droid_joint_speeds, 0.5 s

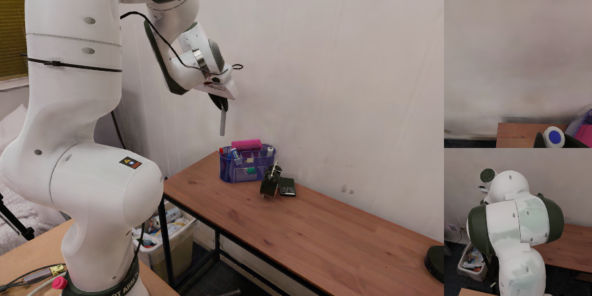R joints 19 13 0 -120 -38 160 97, 641 226 256, 54 2 -84, 0 -100 -2, 20. Camera -136 -374 616, 69 54 -48, 62 -79 0

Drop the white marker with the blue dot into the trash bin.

[0.07, 0.16, 0.19, 0.19, 0.31, -0.34, -0.11, 0.91]
